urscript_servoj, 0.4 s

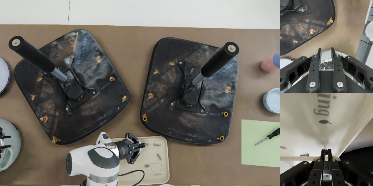R joints 39 37 26 -93 -35 83 -18, 338 -8 28, 8 -70 -71, 99 10 1, 9. L joints 1 -33 0 -133 -1 100 91, 377 439 274, 0 -1 -100, -100 -7 0, 26. Camera 450 15 874, 15 -1 -99, 1 -100 1
servoj([0.6831, 0.6408, 0.4618, -1.6152, -0.6129, 1.4495, -0.3184]) # right
rq_move(229) # right
servoj([0.0124, -0.5764, 0.0061, -2.3272, -0.0141, 1.7523, 1.5802]) # left
rq_move(178) # left

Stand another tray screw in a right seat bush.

servoj([0.5302, 0.4020, 0.5063, -1.6696, -0.4561, 1.5064, -0.5853]) # right
rq_move(254) # right
rq_move(180) # left
